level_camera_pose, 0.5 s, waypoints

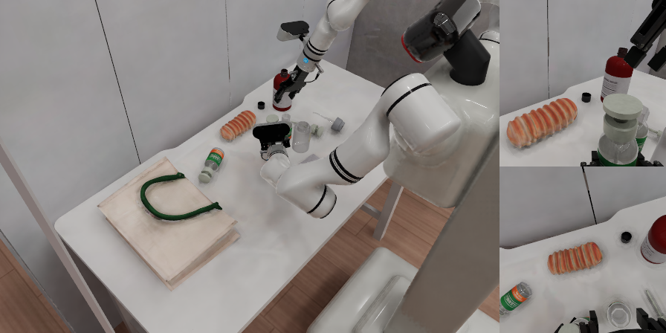R 110 799 1043, -36 92 14, 77 21 60, 52. L 78 910 970, 1 44 90, 99 -12 5, 45. Camera 974, 0 73 68, 100 0 0
R527700511464592514577521560052 L519727493501544590599488505045

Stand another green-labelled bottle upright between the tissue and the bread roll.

R524701502479595522585506553051 L522732494506542590600500493000
